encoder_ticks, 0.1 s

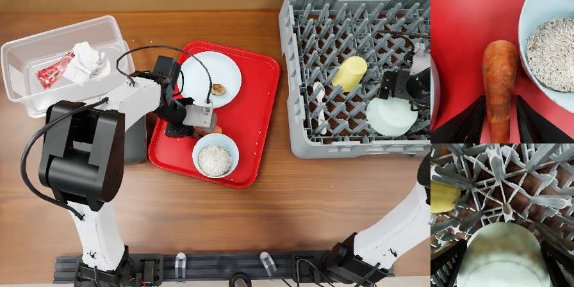R joints -27 120 95 -53 -2 -13, 403 -449 94, 19 -6 -98, -27 -96 0, 91. L joints -14 122 76 -41 29 84, 352 73 21, -9 -48 -87, -98 17 0, 38. Camera 66 30 789, 30 -1 -95, -2 -100 0
1740,3411,3134,1439,2026,1906,91,1888,3437,2915,1578,2375,3005,38

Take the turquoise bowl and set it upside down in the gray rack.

1742,3412,3120,1442,2030,1906,92,1886,3446,2910,1581,2379,3009,37
